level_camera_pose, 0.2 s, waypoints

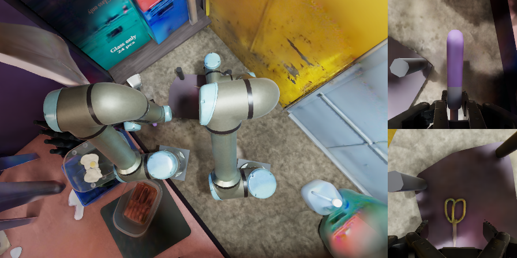R 8 1211 415, 0 100 0, -32 0 -95, 87. L -377 1186 258, 1 100 0, -90 0 -43, 26. Camera 1391, -8 99 11, 100 9 0
R502803354500600500468500405087 L406796314501600500410500457026

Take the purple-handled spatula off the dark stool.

R502807354500600500468500405087 L405800314501600500410500457000
